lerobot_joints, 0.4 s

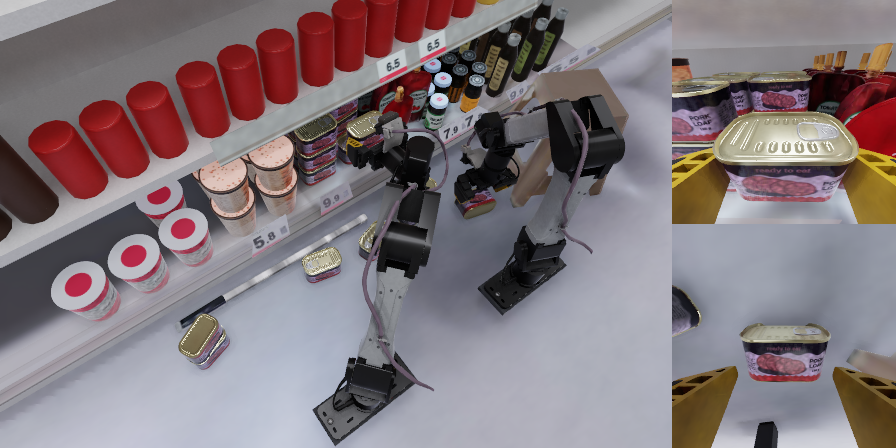R joints -24 99 45 -35 0 -10, 238 -336 74, 2 -1 -100, -25 -97 0, 94. L joints -50 128 75 49 -49 -3, 460 -112 251, 100 0 -4, 0 -100 -1, 92. Camera -108 379 1060, 43 -30 -86, -57 -82 0
{"right_j1.pos": -23.8, "right_j2.pos": 99.1, "right_j3.pos": 45.4, "right_j4.pos": -35.0, "right_j5.pos": 0.4, "right_j6.pos": -9.8, "right_grip.pos": 100, "left_j1.pos": -49.5, "left_j2.pos": 128.3, "left_j3.pos": 74.8, "left_j4.pos": 49.2, "left_j5.pos": -49.4, "left_j6.pos": -2.8, "left_grip.pos": 98}

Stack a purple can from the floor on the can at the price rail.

{"right_j1.pos": -24.0, "right_j2.pos": 102.4, "right_j3.pos": 42.9, "right_j4.pos": -28.8, "right_j5.pos": 0.1, "right_j6.pos": -10.1, "right_grip.pos": 100, "left_j1.pos": -47.2, "left_j2.pos": 136.3, "left_j3.pos": 83.8, "left_j4.pos": 47.5, "left_j5.pos": -48.5, "left_j6.pos": -3.0, "left_grip.pos": 73}
